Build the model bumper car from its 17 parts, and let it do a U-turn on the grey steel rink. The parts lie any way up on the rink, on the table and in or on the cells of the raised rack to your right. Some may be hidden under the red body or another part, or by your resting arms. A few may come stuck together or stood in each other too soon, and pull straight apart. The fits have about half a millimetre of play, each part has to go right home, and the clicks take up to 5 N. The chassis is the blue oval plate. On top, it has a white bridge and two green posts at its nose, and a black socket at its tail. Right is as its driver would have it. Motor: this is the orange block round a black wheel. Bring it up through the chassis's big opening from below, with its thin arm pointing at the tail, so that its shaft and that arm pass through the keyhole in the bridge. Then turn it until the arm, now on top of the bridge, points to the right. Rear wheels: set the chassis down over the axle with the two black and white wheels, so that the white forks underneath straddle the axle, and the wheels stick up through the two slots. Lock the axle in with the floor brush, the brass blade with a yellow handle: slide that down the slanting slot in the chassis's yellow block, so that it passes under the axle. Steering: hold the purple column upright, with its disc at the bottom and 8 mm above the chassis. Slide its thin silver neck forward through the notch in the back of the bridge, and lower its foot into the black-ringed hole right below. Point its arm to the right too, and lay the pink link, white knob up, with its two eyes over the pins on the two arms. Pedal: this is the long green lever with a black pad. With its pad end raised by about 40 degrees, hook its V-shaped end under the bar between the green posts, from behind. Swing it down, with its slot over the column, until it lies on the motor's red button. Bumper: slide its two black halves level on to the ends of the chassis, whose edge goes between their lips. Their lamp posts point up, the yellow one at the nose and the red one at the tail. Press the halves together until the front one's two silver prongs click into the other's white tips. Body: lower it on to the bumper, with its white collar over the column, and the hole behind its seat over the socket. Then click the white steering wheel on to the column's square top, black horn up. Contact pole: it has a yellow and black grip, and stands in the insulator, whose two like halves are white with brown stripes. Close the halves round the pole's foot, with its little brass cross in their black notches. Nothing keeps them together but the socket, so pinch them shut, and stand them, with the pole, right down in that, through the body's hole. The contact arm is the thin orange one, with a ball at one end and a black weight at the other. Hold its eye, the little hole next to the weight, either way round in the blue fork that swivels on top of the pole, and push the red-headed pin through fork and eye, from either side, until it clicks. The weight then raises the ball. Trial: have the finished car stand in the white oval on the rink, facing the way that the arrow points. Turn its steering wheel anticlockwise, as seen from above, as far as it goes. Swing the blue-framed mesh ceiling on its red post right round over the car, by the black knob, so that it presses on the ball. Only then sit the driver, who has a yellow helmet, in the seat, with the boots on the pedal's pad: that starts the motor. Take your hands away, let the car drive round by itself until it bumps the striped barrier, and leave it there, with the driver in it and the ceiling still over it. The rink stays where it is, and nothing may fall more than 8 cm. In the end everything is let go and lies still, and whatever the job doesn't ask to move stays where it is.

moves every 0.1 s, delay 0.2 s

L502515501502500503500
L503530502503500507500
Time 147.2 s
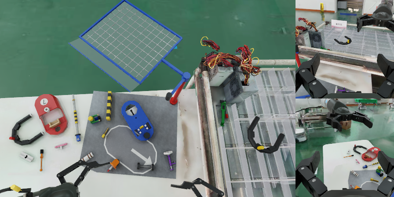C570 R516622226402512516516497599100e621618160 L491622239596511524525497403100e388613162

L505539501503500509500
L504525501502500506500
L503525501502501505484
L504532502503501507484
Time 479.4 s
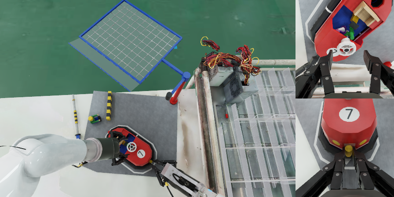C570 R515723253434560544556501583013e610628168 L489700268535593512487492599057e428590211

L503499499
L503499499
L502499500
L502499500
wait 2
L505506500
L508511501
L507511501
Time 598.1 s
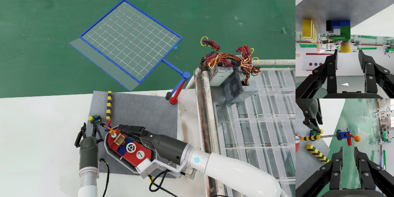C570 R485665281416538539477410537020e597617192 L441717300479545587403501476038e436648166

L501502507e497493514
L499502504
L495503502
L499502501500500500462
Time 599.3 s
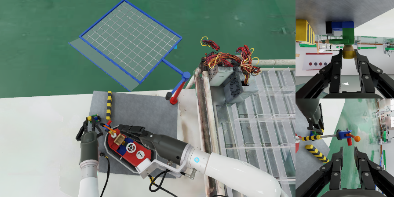C570 R485665281416538539477410537020e597617192 L441718304479545587403501476022e437646172

L497474499e479492504
L496482500
L498494500
L499502498
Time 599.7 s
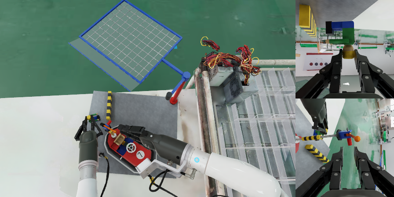C570 R485665281416538539477410537020e597617192 L441710304479544587403501476022e433645173

hold
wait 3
R511493501495504500500 L502490488505502503490
R523486502490507501500 L504481477511503506490
R525487506493506500500 L504486476509503506490
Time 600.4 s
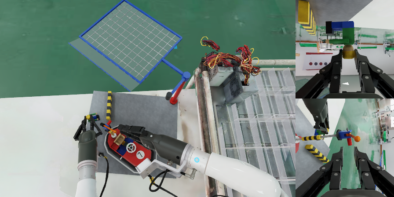C570 R485664279417539539478412542020e598615192 L441708302479542589403501477022e432645170

R525490507492507499505 L507485477508505505490
R524490504490508500505 L510478475510508504490
R524488507493507500500 L508485475508508505490
R525491507492508500506 L510486475507509504490e479496483
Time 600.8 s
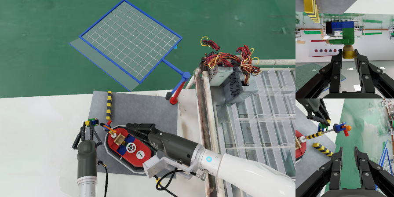C570 R495658281420543542485418556024e605608191 L444702292484527595401499484022e428648160

R526489506490509500505 L514482474508511503490e475492484
R523489507492507499500 L511487476506510503490
R525489508492508500505 L512488477504512502490
R528489508489510501505 L516485475504514501490
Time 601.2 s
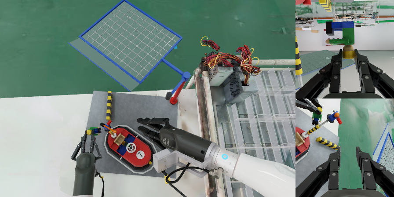C570 R504653284424548545493426567029e610600190 L449697281496518598400496497022e419646152

R523492508493507500500 L511490480503511502490
R523490509493508500505 L514492480501512501490
R529491509488512501505 L518489478500516501490
R533486514489513501507 L519492476499518502490
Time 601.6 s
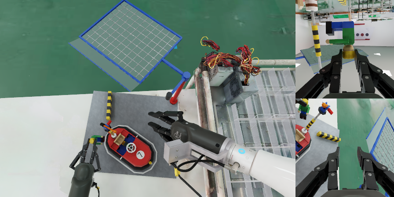C570 R512650286429553546504437578034e612593190 L455692273514514598401497514022e409640148

R531488513489512501505 L518493479498518502490
R529490512488513502507 L519495483496518502490
R527489513488514502505 L517497487495517502490
R524492513489514502506 L516501492493516503490
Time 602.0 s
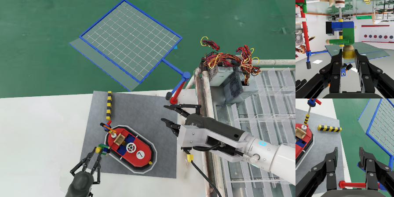C570 R525644291436559550522452585041e613584191 L463690263538519591408497539022e397629151

R522492513490514502500 L515504495491516505490
R519495511490514502500 L511508503490513507490
R516496512490515502500 L508512509490511509490
R512499511490515502500 L507514515491507508490
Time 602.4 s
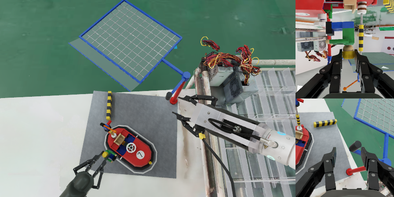C570 R534640296444564552543468585047e611577192 L469693261555532577419499558022e389616159

R510499510491514502500 L506513520493505508490
R506502509491514502500 L510508519496502504490
R503504508491515502500 L513502518
R496506506492515502500 L508501510
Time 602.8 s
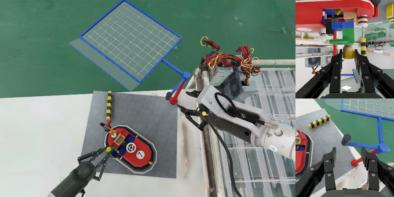C570 R538640300453570554562483576047e608571195 L472698268556545569423498564022e389610167

R492507506493515502500e486495509 L503498505
R486510505494514502500e483497511 L500498502
R482514503494514502500 L501498502
R482517505496509501500 L501498502
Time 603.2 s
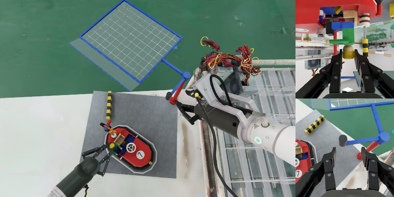C570 R535643302462574555580496560047e602568199 L474699270556546569423498564022e390610170

R485514509498505500500 L501498502
R492513508498504500500 L501499501
R494512506
R496510507
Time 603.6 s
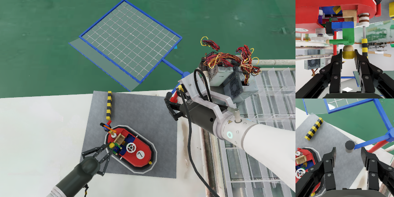C570 R529649305467576555585500552047e596568203 L474699270556546569423498564022e390610170

R498510506 L501499501
R498508505 L501499501
R498506504
R498505504
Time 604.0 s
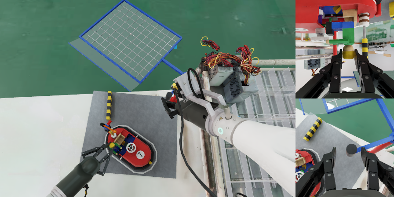C570 R527652307467577555586500552047e593570205 L474699270556546569423498564022e390610170

R499506505
R498507505
R497505503
R498502502501500500460
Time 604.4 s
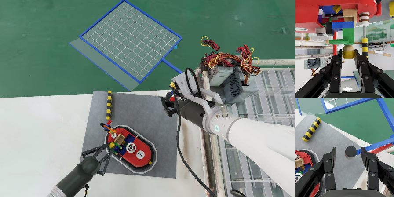C570 R527655309467577555586499552047e591571205 L474698270556546569423498564022e390611170

R499500501501500500460
R501501501500500500465
R497502498499499500481
R497502498499499500481
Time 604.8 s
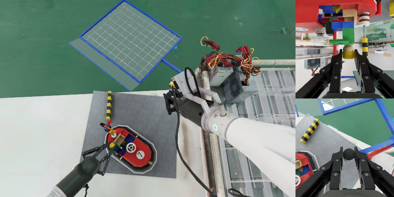C570 R527655310468576556586499551020e591571206 L474698270556545569423498564022e390611170

R497502498500499500481
R497502498
R497502498
R497502498
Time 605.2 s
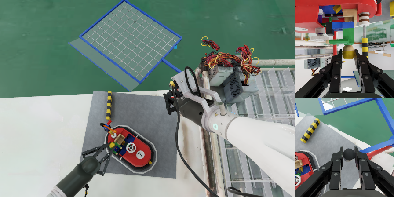C570 R527655310467576556586499551020e591571206 L474698270556545569423498564022e390611170

R497502498
R497501498
R498501498
R498501498
R498501498
R498501498
R498502498
R498501498
R498501498
R498501498
R503501494
R509501490
R515502489
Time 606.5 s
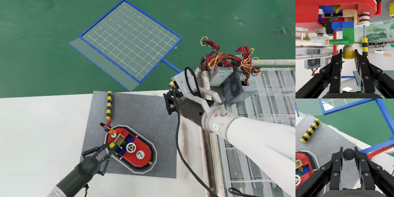C570 R527655309467576556585499552021e592572205 L474698270556545569423498564022e390611170

R518501490
R522501491
R524501491
R526501493
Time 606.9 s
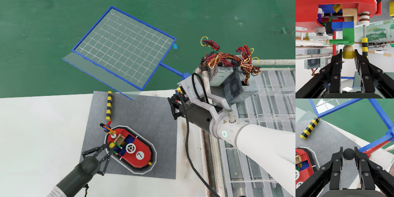C570 R532655305466576556585499553020e598572202 L474698270556545569423498564022e390611170

R527501495
R528501497
R528501499
R528501501
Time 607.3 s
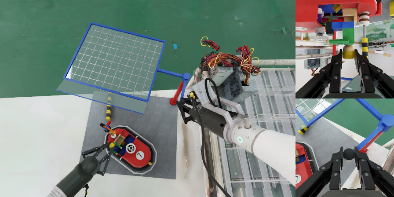C570 R540655302466576555584499554020e604572198 L474698270556545569423498564022e390611170

R528501503
R528501505
R528501507
R528501509
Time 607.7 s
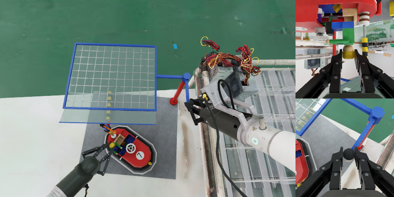C570 R547655302465576555584499554020e607573196 L474698270556545569423498564022e390611170

R527501509
R524501509
R522501509
R519501509
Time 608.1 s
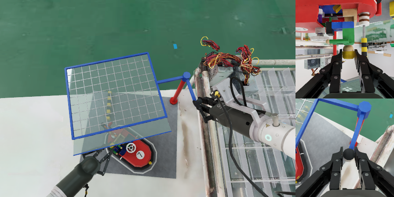C570 R555655304466576555584499554020e607574196 L474698270556545569423498564022e390611170

R516501509
R510501506
R507501505
R507501505
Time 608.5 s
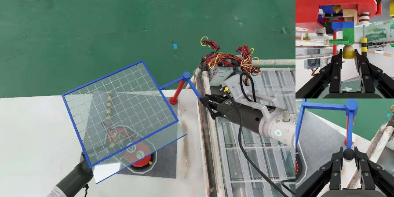C570 R561655307467576555585499552020e606575197 L474698270556545569423498564022e390611170

R508501506
R510501506
R509501506
R508501505
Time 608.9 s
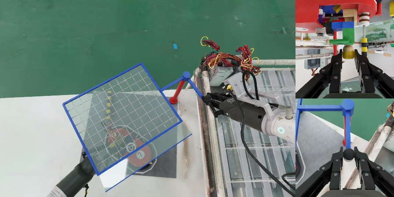C570 R563655308466576555585499553020e605575198 L474698270556545569423498564022e390611170

R505501503
R503501501
R502501500
R502501500
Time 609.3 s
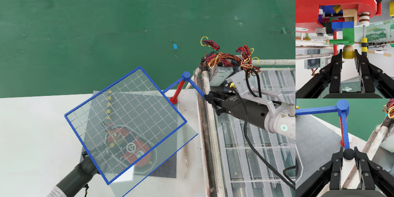C570 R564655309467576556585499552020e604575199 L474698270556545569423498564022e390611170

R502501501
R502501501
R502501501
R502501501
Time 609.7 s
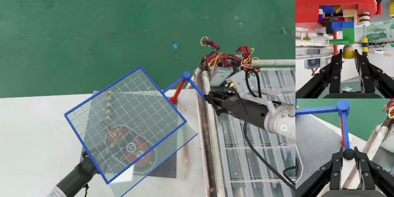C570 R564655309467576556585499552020e604575199 L474698270556545569423498564022e390611170

R502501501
R502501501
R502501501
R502501501
R502501501
R503501502
R505501502
R505501503
R505501504
R504501503
R504501502
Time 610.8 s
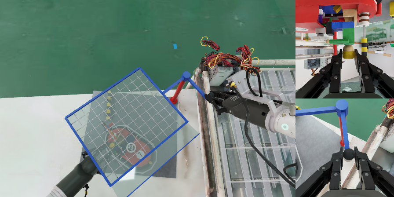C570 R565655310466576555585499553020e603575199 L474698270556545569423498564022e390611170

R504501501
R504501501
R504501501
R504501501
R504501501
R504501501
R504501501
R504501501
R503501501
R503501501
R504501501
R501500501500500500526
R499499501500500500526
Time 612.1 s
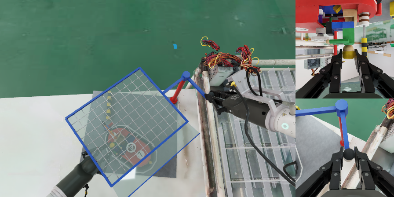C570 R565655310466576555585499553020e602575200 L474698270556545569423498564022e390611170

R502492496500500500522
R505485491500500500507
R512479488
R514478486
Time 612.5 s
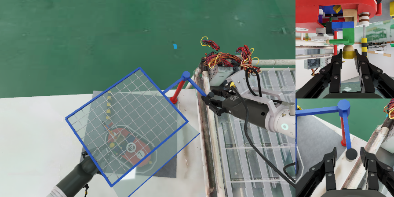C570 R564652308466576555585500553045e604574198 L474698270556545569423498564022e390611170

R515475484
R514475483
R511482488
R507492495 L502500506
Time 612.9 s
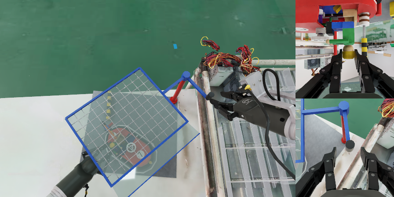C570 R568643302466576555585500553045e609570194 L474698270556545569423498564022e391611170

R504498498 L505501511
R503499499 L507501514501500499490
R503499500 L508502511
R503499500 L506501507
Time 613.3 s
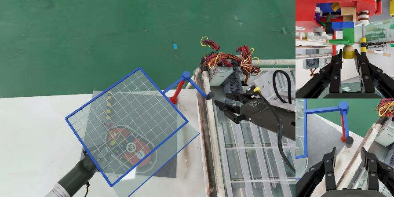C570 R569641301466576555585499553045e611568192 L475699274556545570423499563022e392611172

R503499500 L505500506
R502499500 L503501506
R502499500 L505502506
R502499499 L504501505
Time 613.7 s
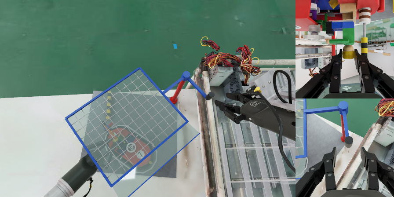C570 R570641301466576555585499553045e611568192 L477699276556544570423499564022e394613175

R502499499 L503503504
R502499500 L502506503
R503499500 L502505502
R503499500 L502502501
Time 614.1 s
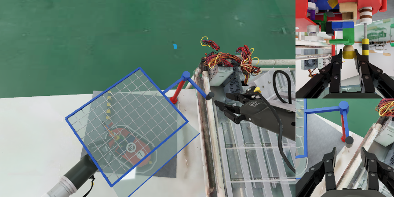C570 R570641301466576555585499553045e611568192 L478701278556545570423499563022e396614176

R502499500
R502499500
R502499500
R502499500
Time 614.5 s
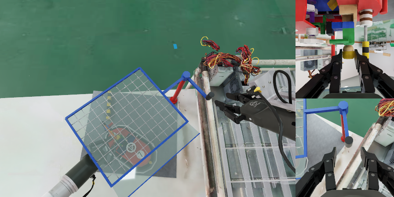C570 R570641301466576555585499553045e611568192 L479701278556545569423499564022e396614177

R502499500
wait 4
L501503500
L501506500500499501490
L501508499
L500509499
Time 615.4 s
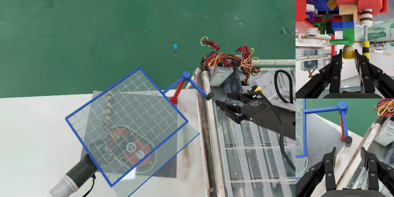C570 R570641301466576555585499553045e611568192 L479702279556544570423497564022e397615177

L500507500
L500505500
L500505500
L500506499
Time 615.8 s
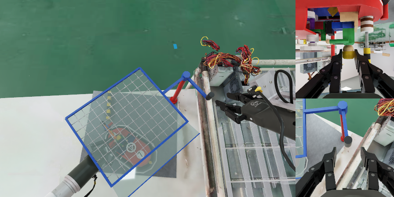C570 R570641301466576555585499553045e611568192 L479705279555545570422498563022e398617177

L500504499500499500514
L500502499500499500511
L499500500499499499509
hold
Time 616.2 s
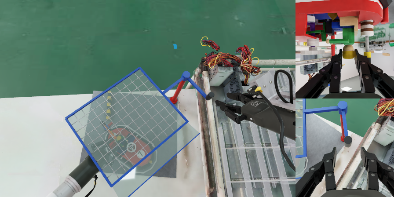C570 R570641301466576555585499553045e611568192 L480706279555544571422498562030e399618177

L499502500
hold
L499501500
L490495489
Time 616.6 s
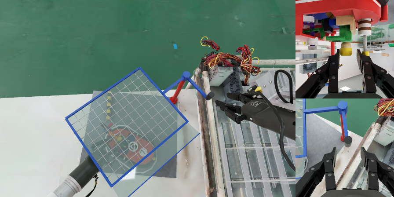C570 R570641301466576555585499553045e611568192 L480706278555545570422499562031e398618176

L482488478
L479490479
L479490479500500500500
L479487477
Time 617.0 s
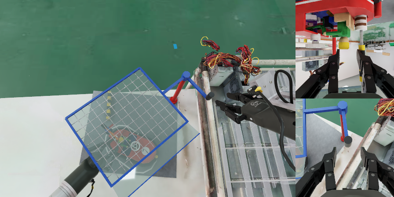C570 R570641301466576555585499553045e611568192 L475702273556544570422498563031e393614172

L479489476
L487495486
L490496488500501500500
L491494487
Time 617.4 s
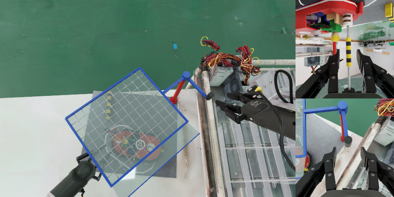C570 R570641301466576555585499553045e611568192 L469697266556544570422498563031e388609166

L488494488
L491494490
L493497491500501499500
L494499492
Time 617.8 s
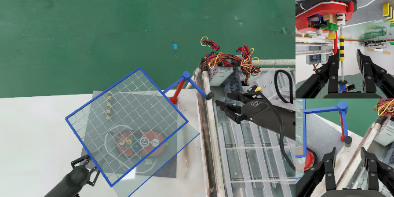C570 R570641301466576555585499553045e611568192 L466694261557543570423498564031e385606164

L493498494
L493497495
L494497494
L495498494
